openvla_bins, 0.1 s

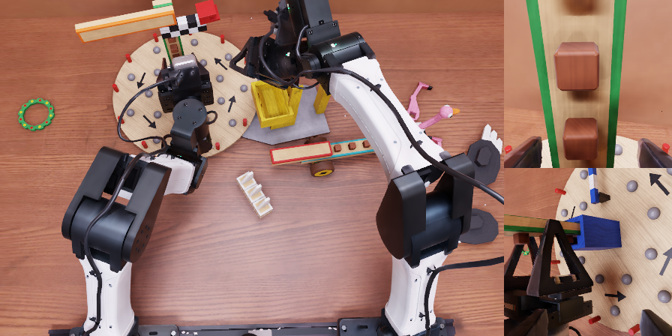R -9 -187 800, -69 -6 72, 71 12 69, 51. L -145 -210 856, -23 -91 34, 97 -20 11, 53. Camera 895, 1 -33 -95

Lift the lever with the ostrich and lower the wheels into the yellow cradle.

130 126 124 121 135 135 145 131 139 124 128 134 132 151
